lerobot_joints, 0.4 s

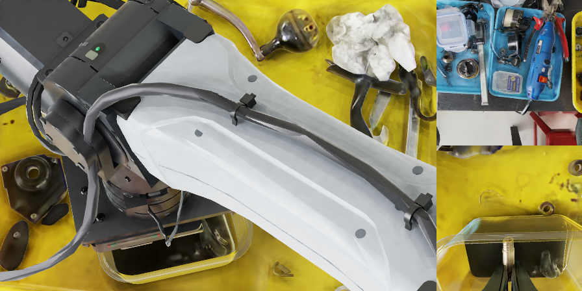R joints 50 126 100 -64 0 35, 271 15 40, 1 1 -100, 27 -96 -1, 7. L joints 12 78 99 -85 6 12, 276 351 304, 46 -2 -89, -2 -100 1, 98. Camera 55 -42 764, 35 2 -94, 4 -100 -1
{"right_j1.pos": 50.0, "right_j2.pos": 125.6, "right_j3.pos": 100.0, "right_j4.pos": -63.7, "right_j5.pos": 0.0, "right_j6.pos": 34.5, "right_grip.pos": 7, "left_j1.pos": 12.4, "left_j2.pos": 77.9, "left_j3.pos": 99.2, "left_j4.pos": -84.8, "left_j5.pos": 6.5, "left_j6.pos": 11.8, "left_grip.pos": 100}

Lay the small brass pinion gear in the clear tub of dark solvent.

{"right_j1.pos": 50.0, "right_j2.pos": 128.2, "right_j3.pos": 98.5, "right_j4.pos": -62.0, "right_j5.pos": -0.1, "right_j6.pos": 34.5, "right_grip.pos": 0, "left_j1.pos": 12.4, "left_j2.pos": 77.9, "left_j3.pos": 99.2, "left_j4.pos": -84.8, "left_j5.pos": 6.5, "left_j6.pos": 11.8, "left_grip.pos": 100}
